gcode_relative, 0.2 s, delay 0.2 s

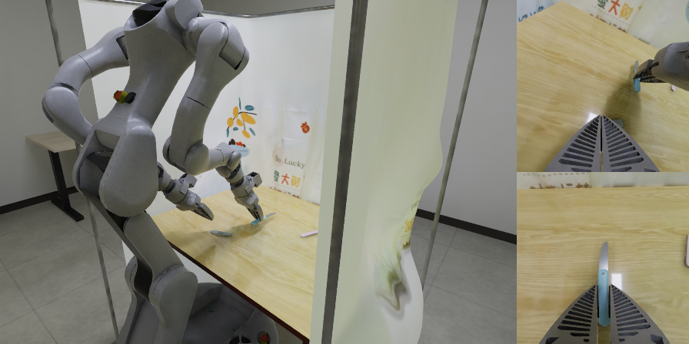R 327 -54 44, 50 -3 -87, -6 -100 0, 18. L 153 61 77, 65 -17 -74, 15 -93 34, 0. Camera -609 -835 702, 72 60 -34, 64 -77 0

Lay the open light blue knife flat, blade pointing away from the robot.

T1 G91 G1 X38.1 Y22.0 Z0.8 A-0.2 B-0.3 C0.6 S0.0
